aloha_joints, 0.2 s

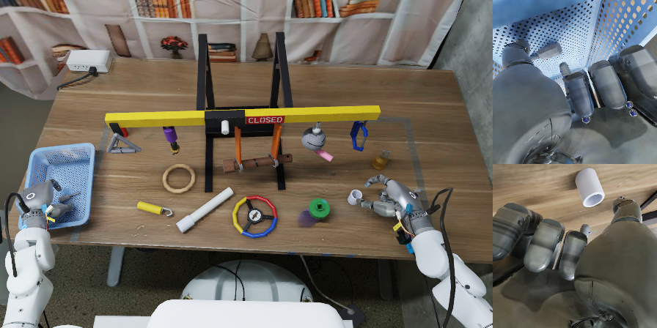R joints -101 -56 14 -114 0 -4 -7, 443 -332 78, 31 52 -80, -85 53 1, 45, tips -59 -133 237, -57 -187 236, -27 -142 137, -6 -144 132, 16 -145 128. L joints 90 34 -21 -103 50 13 -5, 435 551 25, 30 4 -95, 69 69 24, 52, tips -53 138 228, -53 201 229, -21 153 128, -1 156 123, 20 157 118. Camera 0 -1 1015, 50 1 -87, 2 -100 0
[1.570, 0.586, -0.365, -1.801, 0.868, 0.228, -0.085, 0.55, -0.053, 0.138, 0.228, -0.053, 0.201, 0.229, -0.021, 0.153, 0.128, -0.001, 0.156, 0.123, 0.020, 0.157, 0.118, -1.766, -0.983, 0.239, -1.983, -0.001, -0.065, -0.126, 0.47, -0.059, -0.133, 0.237, -0.057, -0.187, 0.236, -0.027, -0.142, 0.137, -0.006, -0.144, 0.132, 0.016, -0.145, 0.128]

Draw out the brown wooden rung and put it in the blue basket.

[1.616, 0.599, -0.435, -1.923, 0.854, 0.262, -0.170, 0.59, -0.053, 0.139, 0.228, -0.053, 0.201, 0.229, -0.021, 0.153, 0.127, -0.001, 0.156, 0.123, 0.020, 0.157, 0.118, -1.766, -0.983, 0.239, -1.983, -0.001, -0.065, -0.126, 0.50, -0.059, -0.134, 0.237, -0.057, -0.186, 0.236, -0.027, -0.142, 0.137, -0.006, -0.144, 0.132, 0.016, -0.145, 0.128]
